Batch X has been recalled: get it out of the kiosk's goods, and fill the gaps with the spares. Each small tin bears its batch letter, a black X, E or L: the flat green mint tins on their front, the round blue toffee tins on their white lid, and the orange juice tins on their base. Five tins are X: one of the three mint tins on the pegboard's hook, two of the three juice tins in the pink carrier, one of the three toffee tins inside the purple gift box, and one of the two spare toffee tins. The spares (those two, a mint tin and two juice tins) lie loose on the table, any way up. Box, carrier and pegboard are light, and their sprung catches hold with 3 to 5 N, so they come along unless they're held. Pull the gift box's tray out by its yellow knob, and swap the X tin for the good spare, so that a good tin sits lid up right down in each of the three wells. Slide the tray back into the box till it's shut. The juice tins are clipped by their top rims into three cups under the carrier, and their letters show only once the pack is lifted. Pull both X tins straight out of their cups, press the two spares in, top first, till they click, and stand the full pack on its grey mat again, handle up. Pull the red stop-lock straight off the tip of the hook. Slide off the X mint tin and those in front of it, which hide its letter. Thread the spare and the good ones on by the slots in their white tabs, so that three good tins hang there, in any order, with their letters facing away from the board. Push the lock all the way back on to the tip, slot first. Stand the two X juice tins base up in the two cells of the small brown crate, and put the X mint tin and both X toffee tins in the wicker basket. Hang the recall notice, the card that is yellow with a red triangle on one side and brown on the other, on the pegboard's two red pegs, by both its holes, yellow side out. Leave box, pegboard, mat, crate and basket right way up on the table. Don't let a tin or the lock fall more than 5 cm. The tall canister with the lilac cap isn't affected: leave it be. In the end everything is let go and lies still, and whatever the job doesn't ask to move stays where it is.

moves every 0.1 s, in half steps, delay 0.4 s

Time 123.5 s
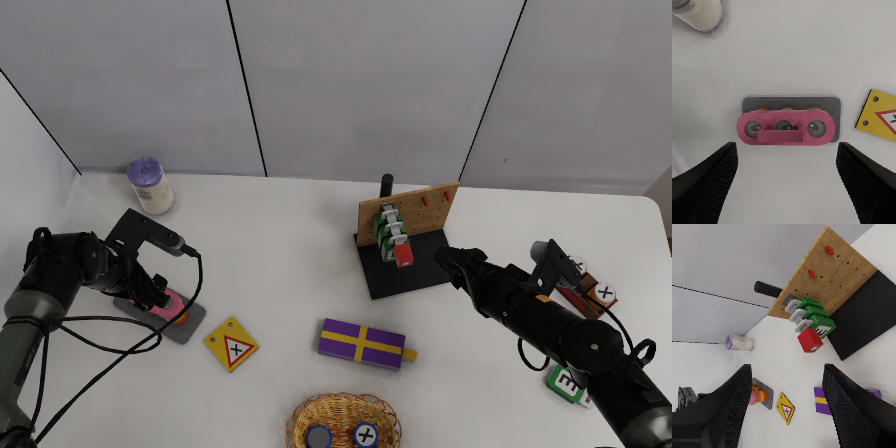C562 R534673322453554570563576483055 L418699328498595530585517450076

R491534504517492461500 L640462558557536466489
R488538507520492453500 L639464556547538457485
R493532505514496464500 L599478537529526465490
R492536507517494456500 L602482532521530461495
R491540510521492451500 L609484534514536455500
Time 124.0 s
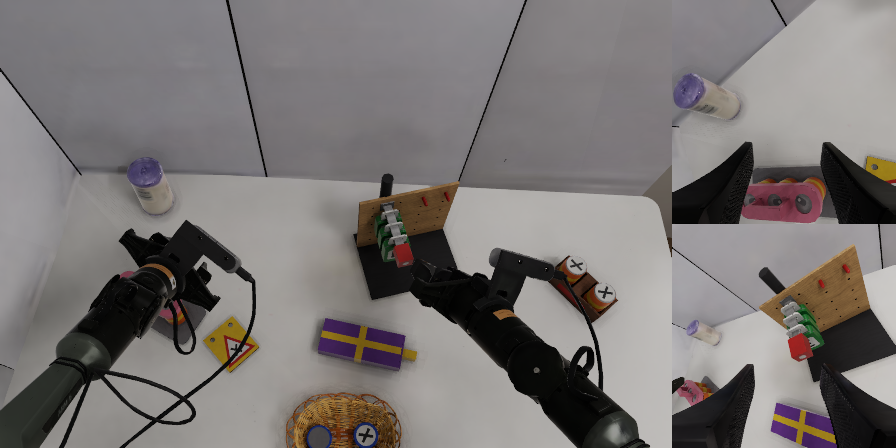C562 R529679323464554576585552504052 L439694338506575566575541447051

R489546515526488442500 L625480542513542447500
R491544521526488446500 L626472544507546443500
R493538526524488452500 L621472542503550445500
R499536530516494470500 L610474537498552447500
R503534533510498481500 L603478531495556450500
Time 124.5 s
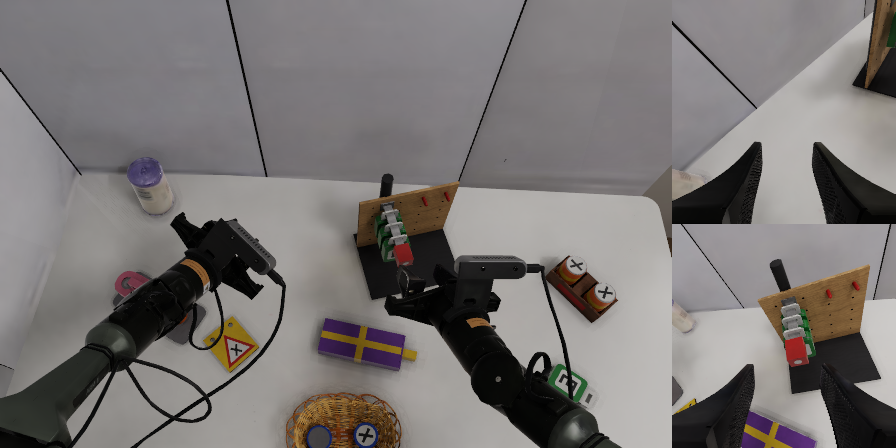C562 R525683324473552581595526515052 L461693346539555573571533438039

R502520525506502493500 L590482526493558455500
R503508518 L582486521491560461500
R507500512 L562490514492554471500
R508500510 L549494508494548479500
R508502510 L539498506495530487500
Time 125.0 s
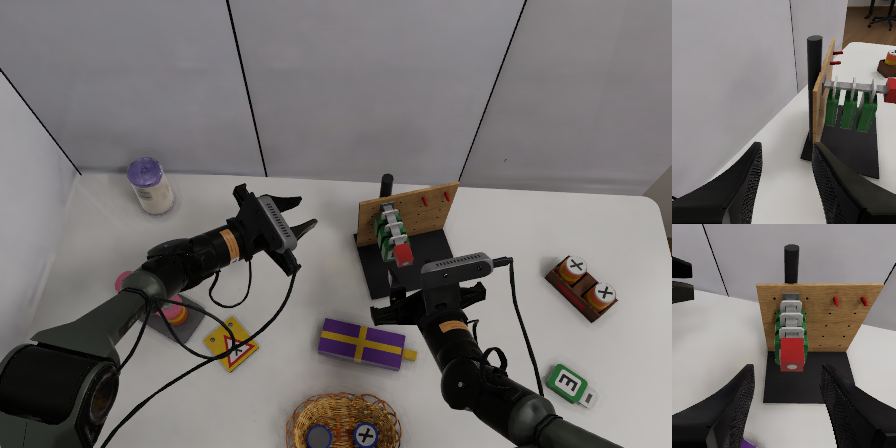C562 R523691328478549585597501524052 L486691354578535552552512415039

R508502510 L537502507497514493500
R507502506 L523500508498504494500
R504500505 L517494504
L508488503
L502486506
